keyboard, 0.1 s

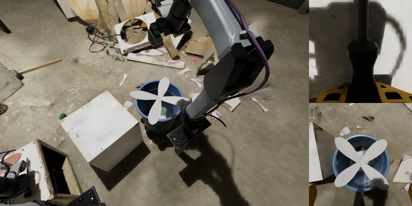R 39 330 519, -26 89 38, 83 1 56, 93. L -531 690 29, 1 100 -1, 89 0 46, 21. Camera 697, -1 84 55, 100 1 0

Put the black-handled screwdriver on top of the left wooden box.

L> x21
